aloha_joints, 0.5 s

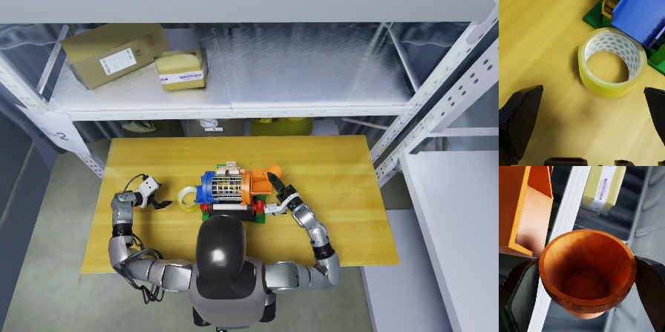R joints -16 -52 -18 -34 -36 -19 33, 309 -131 282, 81 57 -9, -10 28 95, 66. L joints -33 76 -10 21 -35 19 -70, 312 265 124, 44 -61 -66, -81 -59 0, 80. Camera -82 -38 1116, 46 -2 -89, 0 -100 2
[-0.582, 1.327, -0.176, 0.372, -0.611, 0.336, -1.223, 0.98, -0.283, -0.904, -0.311, -0.591, -0.629, -0.335, 0.582, 0.80]

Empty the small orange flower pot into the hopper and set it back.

[-0.582, 1.327, -0.176, 0.372, -0.611, 0.336, -1.223, 0.98, -0.211, -0.792, -0.390, -0.585, -0.376, -0.155, 0.676, 0.31]
